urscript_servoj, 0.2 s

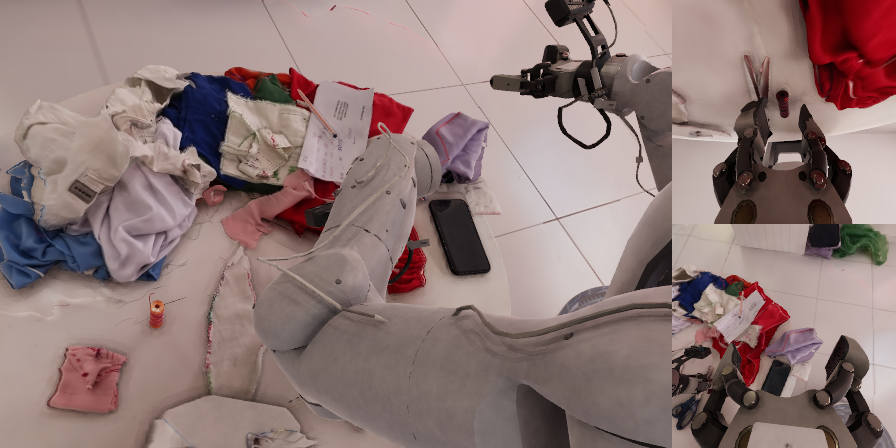R joints -90 -80 93 -126 -77 -4 64, 453 -242 298, 79 13 -60, 16 -99 -1, 121. L joints 48 -83 -22 -63 31 49 -76, 284 40 35, -25 0 -97, 3 -100 -1, 38. Camera 62 462 822, 36 -46 -81, -44 -85 28
servoj([-1.5670, -1.3996, 1.6249, -2.1949, -1.3352, -0.0737, 1.1169]) # right
rq_move(0) # right
servoj([0.8345, -1.4485, -0.3796, -1.0942, 0.5476, 0.8620, -1.3211]) # left
rq_move(174) # left

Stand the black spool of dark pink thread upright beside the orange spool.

servoj([0.8475, -1.4859, -0.3945, -1.0146, 0.5367, 0.8159, -1.2820]) # left
rq_move(185) # left
